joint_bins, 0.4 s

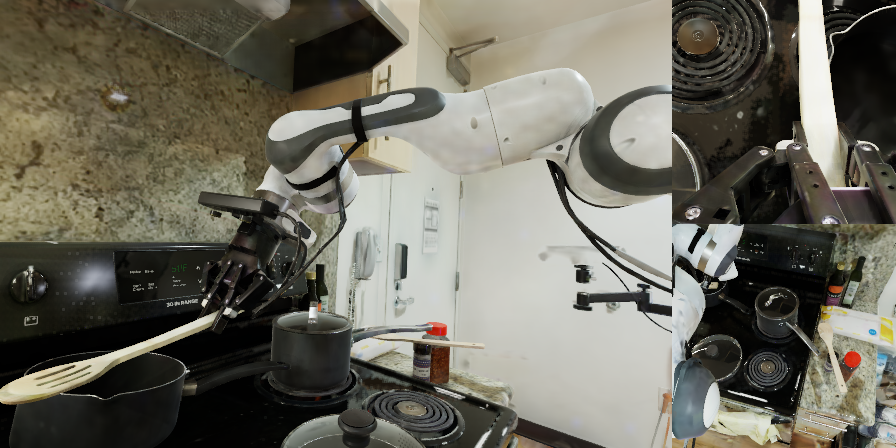R joints -1 31 2 -73 31 109 83, 743 126 172, 10 51 -85, 99 -3 10, 26. Camera 348 500 317, 46 -89 2, -89 -46 5

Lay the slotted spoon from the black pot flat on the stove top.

132 129 140 103 130 136 90 1
